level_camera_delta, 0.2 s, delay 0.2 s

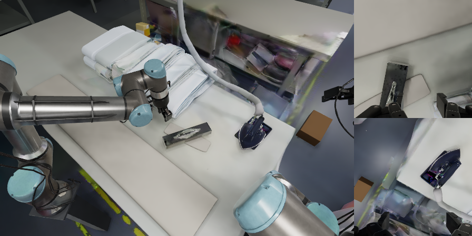R 581 509 471, 4 88 46, -99 -2 12, 88. L -66 731 578, 5 100 8, -55 -5 84, 55. Camera 918, 0 79 61, 100 0 0

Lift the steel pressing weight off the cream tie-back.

L620552490492523506494
